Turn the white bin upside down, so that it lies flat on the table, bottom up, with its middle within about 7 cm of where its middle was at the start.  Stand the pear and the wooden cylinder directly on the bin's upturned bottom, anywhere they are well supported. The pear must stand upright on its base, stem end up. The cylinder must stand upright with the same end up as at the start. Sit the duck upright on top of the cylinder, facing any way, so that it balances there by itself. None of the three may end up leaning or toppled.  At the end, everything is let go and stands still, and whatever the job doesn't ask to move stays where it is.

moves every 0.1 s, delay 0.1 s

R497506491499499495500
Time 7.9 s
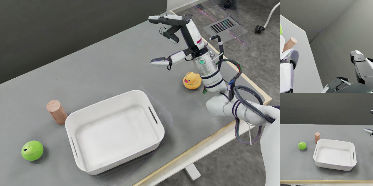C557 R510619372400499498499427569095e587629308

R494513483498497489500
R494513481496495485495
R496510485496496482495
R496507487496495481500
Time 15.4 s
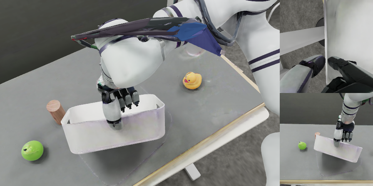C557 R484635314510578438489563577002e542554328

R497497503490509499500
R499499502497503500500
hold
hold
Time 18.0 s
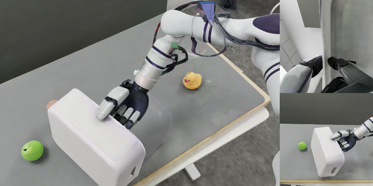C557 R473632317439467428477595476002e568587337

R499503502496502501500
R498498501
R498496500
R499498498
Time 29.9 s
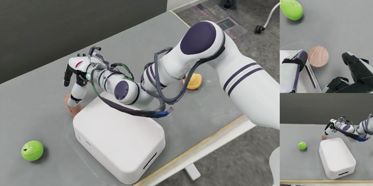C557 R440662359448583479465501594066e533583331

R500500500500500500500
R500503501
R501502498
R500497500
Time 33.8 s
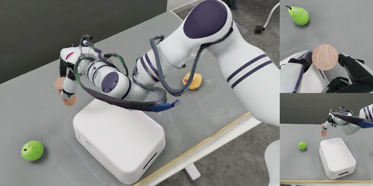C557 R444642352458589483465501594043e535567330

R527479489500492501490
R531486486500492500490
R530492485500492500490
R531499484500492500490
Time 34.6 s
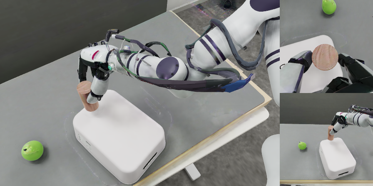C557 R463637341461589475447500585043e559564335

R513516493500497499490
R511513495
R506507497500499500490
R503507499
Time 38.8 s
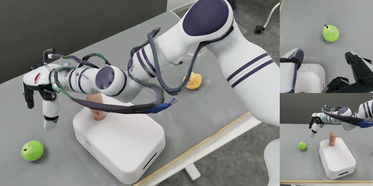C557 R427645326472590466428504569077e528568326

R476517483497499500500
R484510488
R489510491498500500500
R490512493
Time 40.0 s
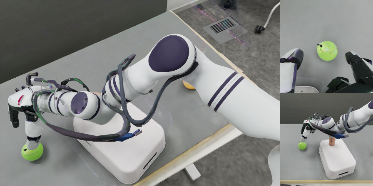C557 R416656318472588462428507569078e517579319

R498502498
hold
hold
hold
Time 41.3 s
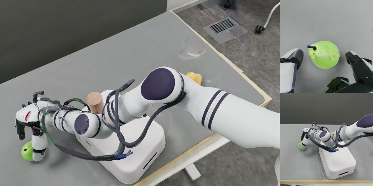C557 R414676316471588462428507570078e514596314

R500518496
R499509499499500500460
R500503499499500500460
R500500500500500500468
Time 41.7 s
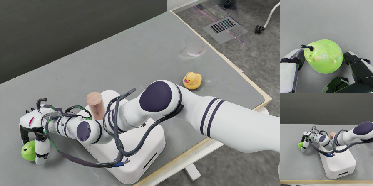C557 R413681315472588461428508569058e513601311

R500499501500500500481
R500499501500500500482
R500500501500500500482
R500490501
R500479501
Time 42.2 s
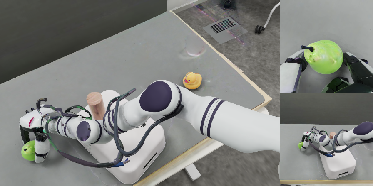C557 R414680315472588460428508569057e513598312

R499465502500499500490
R499457502500497500490
R508452502500494501490
R518451502500491501490
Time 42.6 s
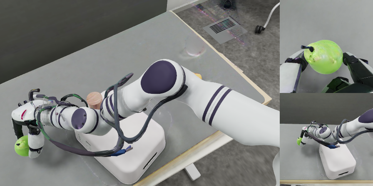C557 R414664314474587459425508565057e515588317

R514471503501494500490
R504489504
hold
hold
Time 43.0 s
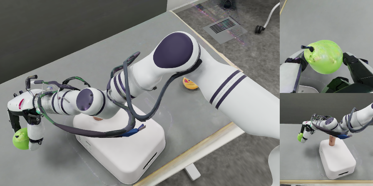C557 R418657315476588459421508561057e520579322

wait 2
R512491499500497500490
R523482499500494500490
R534474502500492500490
R541470503500491501490
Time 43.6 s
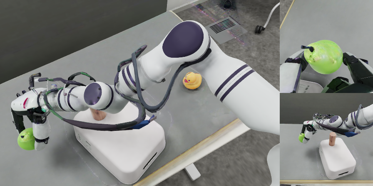C557 R426651314480588457417508555057e527574327

R540474503500492501490
R535479503499493500490
R532482501499493500490
R532482501500493501490
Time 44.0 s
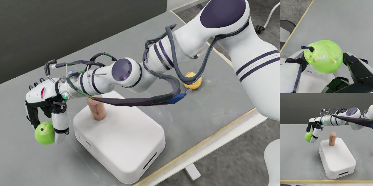C557 R441643314485588454411508545057e543567333

R533483502500493501490
R533484502500494500490
R534486503500494500490
R535488502500493501490
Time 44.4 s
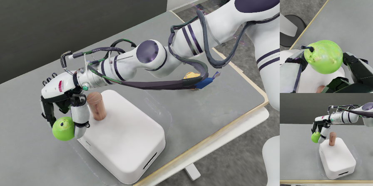C557 R455637314490588454407508535057e557564334

R535489503499493501490
R535493505499493500490
R535497506500493500490
R535499506500494501490
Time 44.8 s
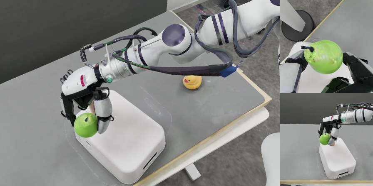C557 R469635315495588453403508525057e570565334

R533505508499494501490
R532512510499493500490
R531515511499494500490
R528520510499494500490
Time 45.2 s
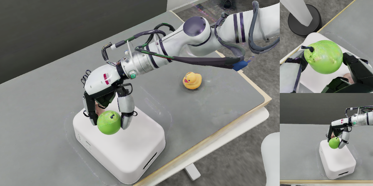C557 R483639318500588453401507515057e580570333

R525524509499494500490
R523524508498495499490
R517522506498497499490
R511520504
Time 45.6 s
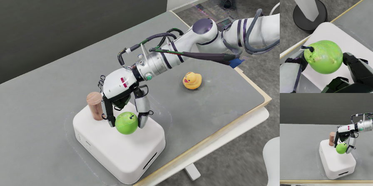C557 R491648322503588453400507506057e583576333

R509517502
R507514502499499500490
R504508501
R502507500
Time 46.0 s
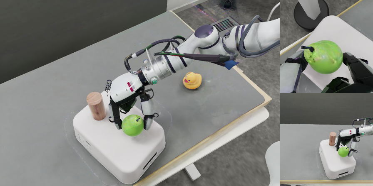C557 R494654322504588452400507505057e583579334

R501507500
R501508500
R501507500
R501507500
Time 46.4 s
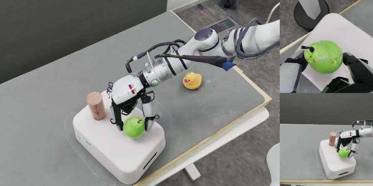C557 R495657322504588452400507505057e582580334

R500507501
R500505500
R500502500
hold
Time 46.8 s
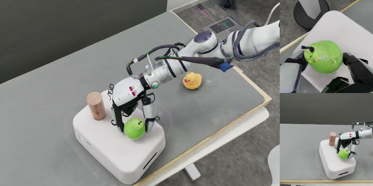C557 R495659322504588452400508505057e582581334

hold
hold
R499500500500500500530
R500500500500500500530
R500500500500500500522
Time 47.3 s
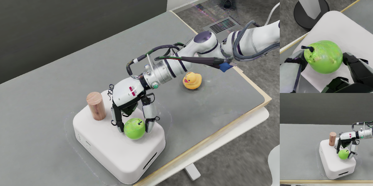C557 R495659322504588452400507505068e582581334

R500500500500500500514
R500500500500500500509
R500500500500500500506
R500500500500500500505
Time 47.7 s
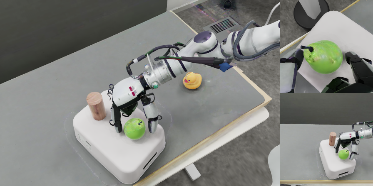C557 R495658322504588452400507505077e582580334

R500500500500500500505
hold
R500489502
R500478503
R498463506
R498454507
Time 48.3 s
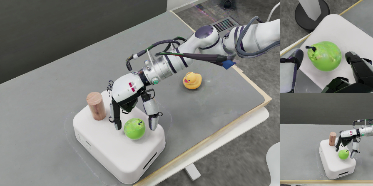C557 R495651323505587450401509506078e584578333

R504453515504503501500
R512456522505505501500
R518477527506507502500
R521496528506508502500
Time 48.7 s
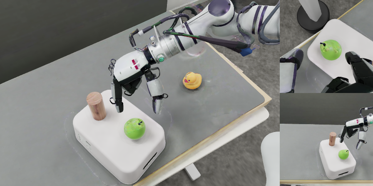C557 R499635331501589455401507512078e592575329

R526507526504509500500
R515503515503506500500
R514507515503506501495
R519512519503507501495
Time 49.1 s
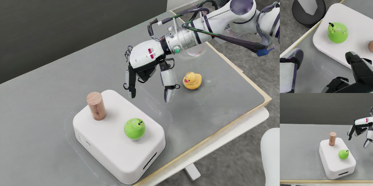C557 R507637338497591459403507522078e600581324

R524515525503510500500
R514508515502506500500
R514509515502506501494
R519512519503508501494e512523486
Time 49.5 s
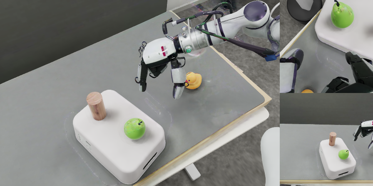C557 R514642345493593463405506532076e605587320

R524516524503511500500e513526483
R514509515502506500500
R514508515502506500494
R519511520503509500494
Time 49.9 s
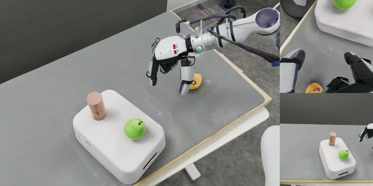C557 R522647353490594468409505542071e608594315

R525515524503511500495
R516510515502507500500
R515508515502507500500
R519509521503509500500
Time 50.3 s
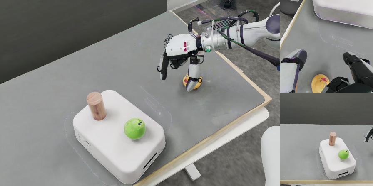C557 R529651360486595473415503552067e611598311

R525513526503511500500
R515508516501507500500
R515506516501507501500
R519506522503509501500
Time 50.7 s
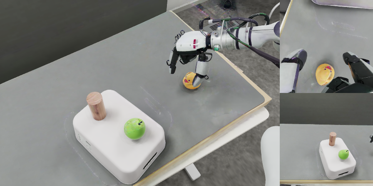C557 R537654368484596478421501561067e612601308

R522508524502511500500
R514506517501507500500
R510508513501504500500
R509510510501503500500
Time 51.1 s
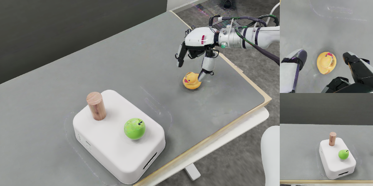C557 R544658376482597482428499570067e612603307

R508510509500503500500
R505508507500503501500
R504506506
R504505505500502501500
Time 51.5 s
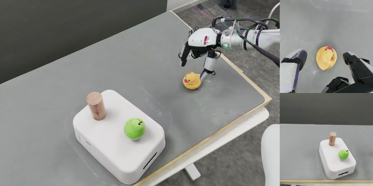C557 R547661379481597484431499572067e611605307

R503505504
R503505504500501500500
R503505504500502500500
R503504504
